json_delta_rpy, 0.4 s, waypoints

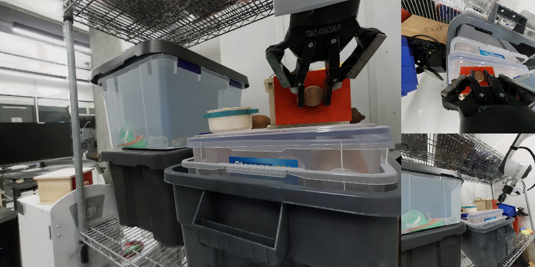R 631 -180 302, 58 21 -79, -34 94 0, 33. Camera 273 -242 260, 77 64 -2, 64 -77 -6

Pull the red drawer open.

{"arm": {"position": {"x": -24.8, "y": -6.7, "z": -0.2}, "rotation": {"roll": -0.1, "pitch": 0.2, "yaw": -0.3}, "grip": 0.00}}
